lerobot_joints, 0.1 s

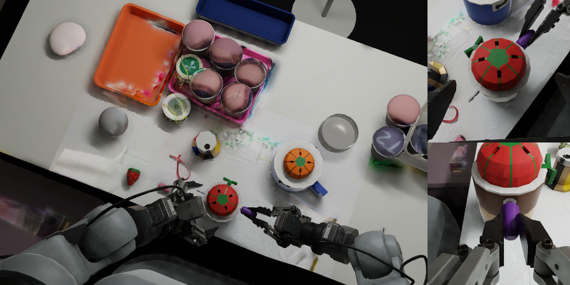R joints -68 60 0 79 -3 15 -55, 251 -6 90, 3 85 -53, 100 -3 0, 17. L joints 99 -55 -9 -118 -1 29 15, 227 83 146, 41 -45 -79, -74 -68 1, 95. Camera 141 41 1317, 19 7 -98, 36 -93 0
{"right_j1.pos": -68.0, "right_j2.pos": 59.9, "right_j3.pos": 0.4, "right_j4.pos": 79.0, "right_j5.pos": -3.1, "right_j6.pos": 14.5, "right_j7.pos": -55.1, "right_grip.pos": 17, "left_j1.pos": 98.7, "left_j2.pos": -54.5, "left_j3.pos": -9.2, "left_j4.pos": -117.9, "left_j5.pos": -1.2, "left_j6.pos": 28.9, "left_j7.pos": 15.2, "left_grip.pos": 94}

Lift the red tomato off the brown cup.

{"right_j1.pos": -68.0, "right_j2.pos": 59.9, "right_j3.pos": 0.4, "right_j4.pos": 79.0, "right_j5.pos": -3.1, "right_j6.pos": 14.5, "right_j7.pos": -55.1, "right_grip.pos": 0, "left_j1.pos": 98.7, "left_j2.pos": -54.9, "left_j3.pos": -9.0, "left_j4.pos": -118.5, "left_j5.pos": -1.1, "left_j6.pos": 29.3, "left_j7.pos": 14.9, "left_grip.pos": 95}
